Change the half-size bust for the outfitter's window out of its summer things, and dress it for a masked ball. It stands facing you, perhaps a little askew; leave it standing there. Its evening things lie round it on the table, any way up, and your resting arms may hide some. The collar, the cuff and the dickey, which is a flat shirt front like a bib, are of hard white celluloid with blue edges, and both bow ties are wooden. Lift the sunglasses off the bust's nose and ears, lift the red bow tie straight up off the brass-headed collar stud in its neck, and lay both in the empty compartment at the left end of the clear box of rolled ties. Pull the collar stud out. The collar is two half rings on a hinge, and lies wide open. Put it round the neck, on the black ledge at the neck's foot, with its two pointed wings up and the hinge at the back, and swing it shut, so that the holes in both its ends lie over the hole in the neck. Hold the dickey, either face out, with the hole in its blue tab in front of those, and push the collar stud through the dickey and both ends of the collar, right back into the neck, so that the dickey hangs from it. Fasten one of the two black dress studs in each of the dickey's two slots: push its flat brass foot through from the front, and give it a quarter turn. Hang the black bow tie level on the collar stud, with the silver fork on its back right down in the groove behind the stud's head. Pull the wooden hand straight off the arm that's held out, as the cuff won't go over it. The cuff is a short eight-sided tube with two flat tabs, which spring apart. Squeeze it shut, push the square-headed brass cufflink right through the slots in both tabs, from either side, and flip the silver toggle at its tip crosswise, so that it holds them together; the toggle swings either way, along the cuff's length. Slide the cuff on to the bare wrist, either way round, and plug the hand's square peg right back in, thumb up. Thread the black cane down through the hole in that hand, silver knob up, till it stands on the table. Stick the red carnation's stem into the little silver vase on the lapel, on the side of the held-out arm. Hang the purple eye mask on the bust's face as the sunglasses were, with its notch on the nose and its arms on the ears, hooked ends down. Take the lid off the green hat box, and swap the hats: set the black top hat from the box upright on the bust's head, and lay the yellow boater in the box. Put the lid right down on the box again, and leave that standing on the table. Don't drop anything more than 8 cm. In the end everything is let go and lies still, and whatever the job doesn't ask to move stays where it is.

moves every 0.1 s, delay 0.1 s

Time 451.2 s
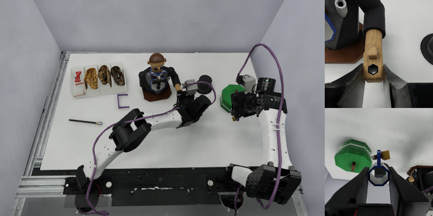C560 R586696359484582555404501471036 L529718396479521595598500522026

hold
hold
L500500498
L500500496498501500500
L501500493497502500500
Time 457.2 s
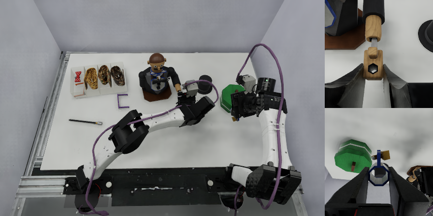C560 R586697358484582555404501471036 L531717390481532593598498521026

L496499491502498502490
L492500496502498503490
L490500498502497503490
L490500498501497504490
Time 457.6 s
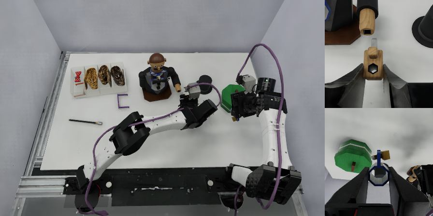C560 R586697358484582555404501471036 L534717387483532593598496519026

L489500498501497504490
L490501498501498504490
L491502498500499504490
L494501498
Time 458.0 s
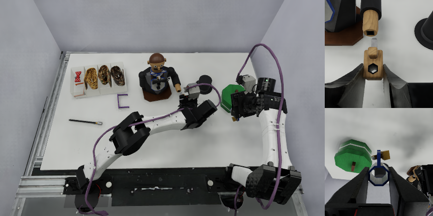C560 R586697358484582555404501471036 L532718387481530593598498521026

L498494500
L500492500
L501493500
L501493500
L501493500
L501493500
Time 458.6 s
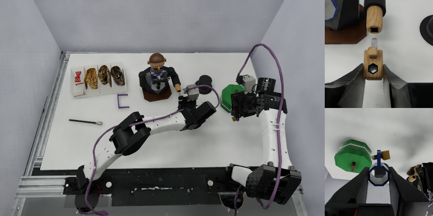C560 R586697358484582555404501471036 L531719386480530593598500521026

L501493500
L501494500
L501494501
L501496501
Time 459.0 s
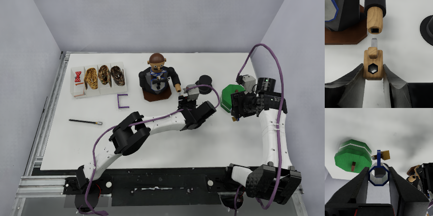C560 R586697358484582555404501471036 L531718386480530593598500521026

L501498500
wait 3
R495500505503500500490 L499499501500500497490
R491501509505500500490 L497499500500500494490
R483502517510501500490 L492498499499500490490
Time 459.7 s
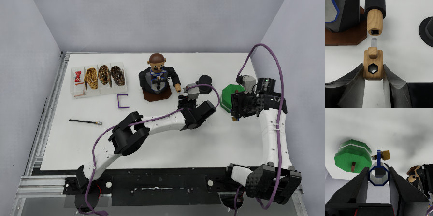C560 R586697358484582555404500472036 L531717386480530593598500521026

R477499525516501500490 L489499497498501486490
R471498531521502499490 L486500497497501482490
R469497535524504499490 L485501498496502479490
R467497538525505500490 L484503498496502478490
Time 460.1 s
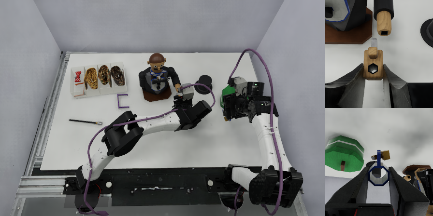C560 R578701361481578560405502468036 L526715384482532593597493521026

R476493535522506500490 L491505499496502481490
R476491536523506501490 L492505498496502480490
R474490537525506501490 L492506497495503479490
R470493536526506501490 L486509495494503480490
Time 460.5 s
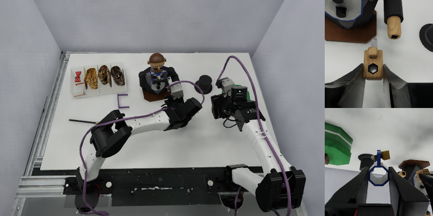C560 R567706367480569570406506467036 L520713383488537592595479521026

R465493536527505501490 L485506496495503479490
R466491539528506502490 L488503497495503478490
R465491541529507503490 L490505495495504478490
R476486535524507503490 L497506497496504483490
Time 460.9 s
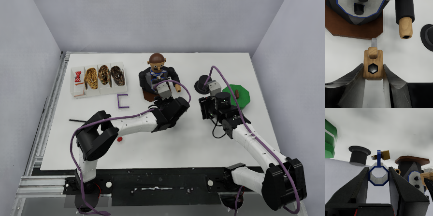C560 R556711373479558579407513466036 L512712381495542591591465521026

R475483534525507504490 L495506496496504482490
R473481535527507505490 L492506495495504481490
R467487534528506505490 L486508492494504480490
R462493532527505504490 L487505494494503481490
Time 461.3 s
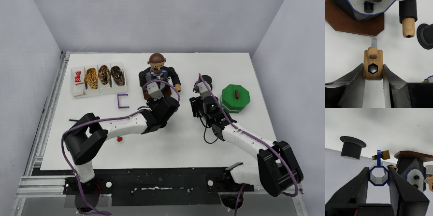C560 R547715379480546587407519468036 L507712379502545589586454521026

R465489532528506504490 L495503496496504482490
R469481531528506505490 L500506496496504485490
R480474525524506506490 L503510497496504489490
R485472521521506506490 L505511499497503492490
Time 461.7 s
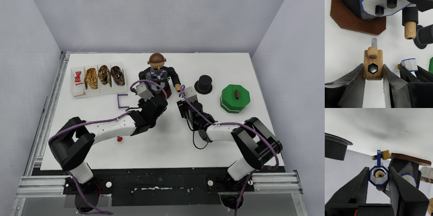C560 R535723385479535591408525470036 L502710377508547588580444522026

R488473518519506505490 L507510500497503494490
R487480516516505503490 L506510500498502495490
R487483513513504503490 L505510500498502496490
R492479516511504503490 L504510500498502496490
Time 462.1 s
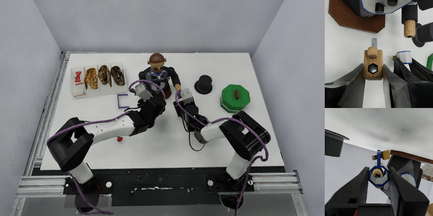C560 R532724388480527594408527473036 L502710377511547587579442522026

R494474518511504504490 L504509500498502497490
R495474518510504504490 L503507501
R495476517509503504490 L503505501
R495479517508503504490 L502506500
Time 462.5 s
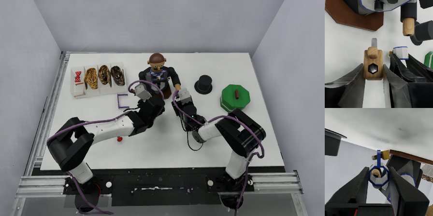C560 R531724389481524595408528474036 L503711377514548587577439521026

R495478519508503504490 L500507500
R496478519508503504490 L499507500
R497478516507503504490 L499506500
R497479513507502504490 L499504499
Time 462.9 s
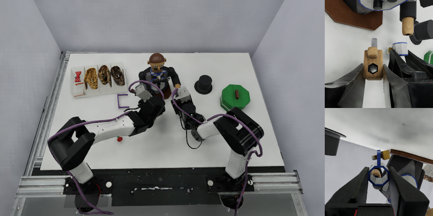C560 R530724392481524595407528475036 L503712377514548587577439521026

R496480511507502504490 L499502500
R496481510507502504490 L499500500
R496481510507502503490 L499500500
R496481510507502504490
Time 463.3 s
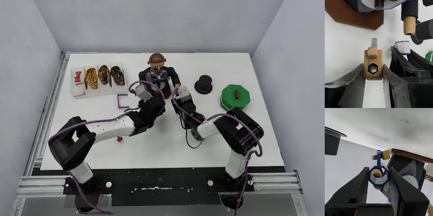C560 R530724392482523596407528475036 L503712377514548586577440521026

R496482509506502503490
R498486506505502503490
R500492503503502501490
R502498500
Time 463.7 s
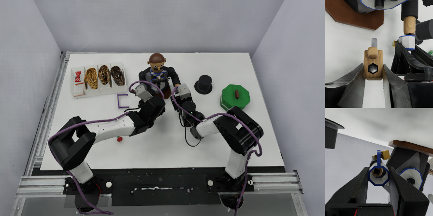C560 R529719395482518597406527477036 L503712377514548586577440521026

R501500499
hold
R500502499
R500503499
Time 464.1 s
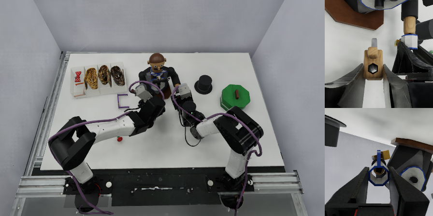C560 R530718395483516597406527479036 L503712377514548586577440521026

R500503499
R500503499
R500502499
R500502499
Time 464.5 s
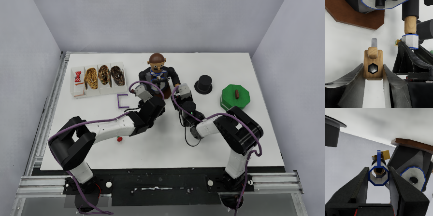C560 R530718395483516597406527479036 L503713377514549586577440521026

R500502499
R500502501
R500502503
R499502504
R497500506
R497498506
R498498504
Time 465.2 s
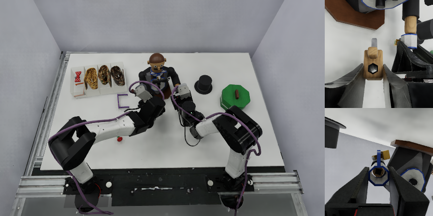C560 R529719396483517597406527479036 L503713377514549586577440521026

R500500502
hold
hold
hold
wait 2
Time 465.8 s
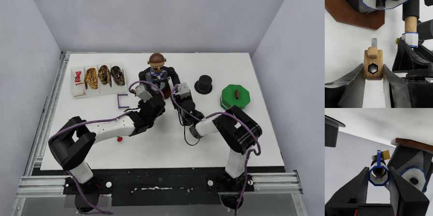C560 R529719396484516597406527480036 L503713377514549586577440521026

hold
R498499501
R498499500
hold
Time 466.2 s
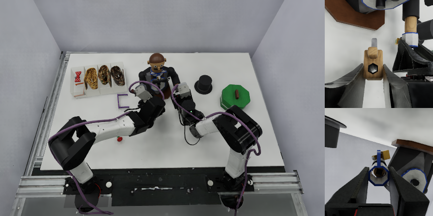C560 R530719397484517597406527480036 L503713377514549586577440521026

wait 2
R499500501
R499500503
R499500505
R499500506
R499502506
R499502506
